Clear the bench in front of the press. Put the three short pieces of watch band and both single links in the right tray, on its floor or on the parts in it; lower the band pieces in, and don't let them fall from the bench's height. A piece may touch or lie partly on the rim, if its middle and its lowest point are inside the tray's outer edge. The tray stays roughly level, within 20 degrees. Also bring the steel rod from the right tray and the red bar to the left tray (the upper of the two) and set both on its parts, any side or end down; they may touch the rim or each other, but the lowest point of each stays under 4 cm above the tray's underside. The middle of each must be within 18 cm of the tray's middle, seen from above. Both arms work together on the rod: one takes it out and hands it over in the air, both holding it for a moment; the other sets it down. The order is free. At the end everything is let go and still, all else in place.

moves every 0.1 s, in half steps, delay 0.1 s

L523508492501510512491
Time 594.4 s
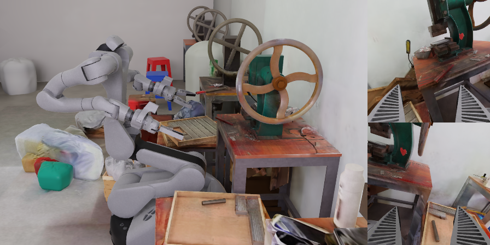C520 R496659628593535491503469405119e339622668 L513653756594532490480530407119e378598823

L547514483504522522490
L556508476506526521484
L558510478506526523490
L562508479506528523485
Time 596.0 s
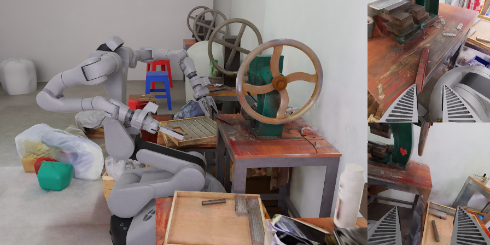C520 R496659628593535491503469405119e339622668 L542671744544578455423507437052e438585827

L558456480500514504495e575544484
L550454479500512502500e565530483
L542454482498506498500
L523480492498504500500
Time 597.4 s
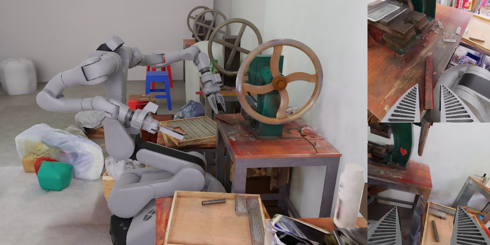C520 R496659628593535491503469405119e339622668 L553667741532581452415502447043e456593822

L528534455500500500495
L526530459
L515514474
L507508487
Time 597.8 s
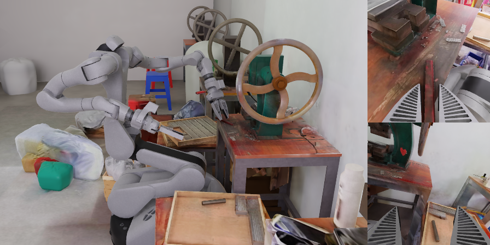C520 R496659628593535491503469405119e339622668 L558674734532582452415502447037e462599818

L506510497e504490500
L502510498e502486502
L500500500
L500500500
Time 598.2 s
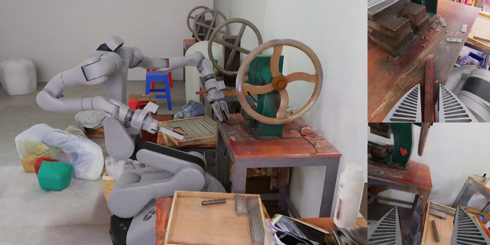C520 R496659628593535491503469405119e339622668 L558675733532582452416502446037e463599818

L502494502
L502494502
L504494500
L504496498
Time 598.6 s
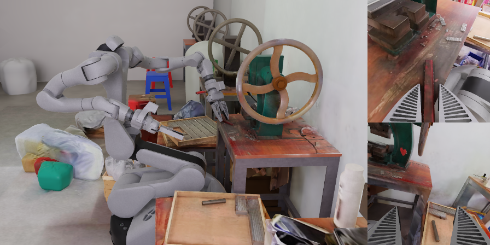C520 R496659628593535491503469405119e339622668 L558675733532582452415502447037e463599818

L502496498
L502496500
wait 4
L500500500500500500495
L500500500500500500495
L500500500500500500490
L500500500500500500490
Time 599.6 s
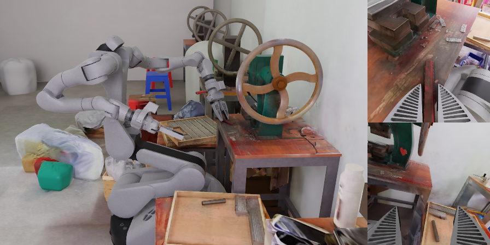C520 R496659628593535491503469405119e339622668 L558675733532581452415502447030e463599818

L500500500500500500490
L500500500500500500490
L500500500500500500490
L500500500500500500495
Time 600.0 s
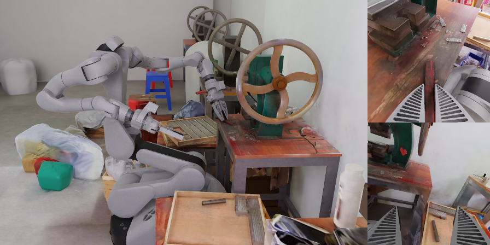C520 R496659628593535491503469405119e339622668 L558675733532581452415502447020e463599818

L500500500500500500495
L502490498500500500495
L503480494500500500505
L498466502
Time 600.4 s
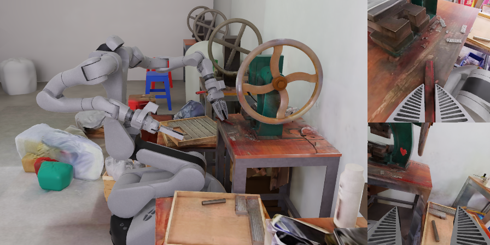C520 R496659628593535491503469405119e339622668 L558674733533581452416502447020e463599818

L489456513
L491470511
L494492503e498484504
L494500497e500488502
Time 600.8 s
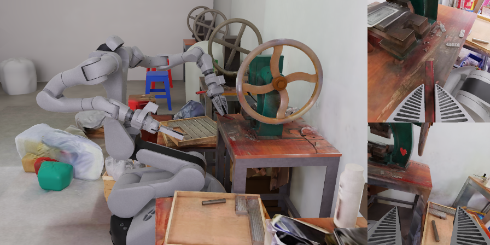C520 R496659628593535491503469405119e339622668 L558668735533581452416502446020e462596819

hold
L498500496
L495502494
L498502496
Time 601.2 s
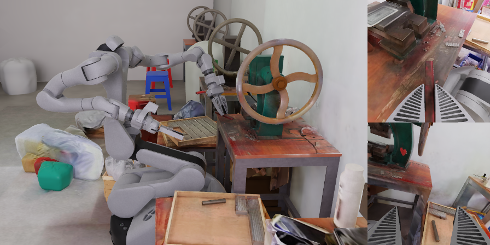C520 R496659628593535491503469405119e339622668 L558667735533581452416503446020e462594819

hold
hold
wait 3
L497496530
L494494559
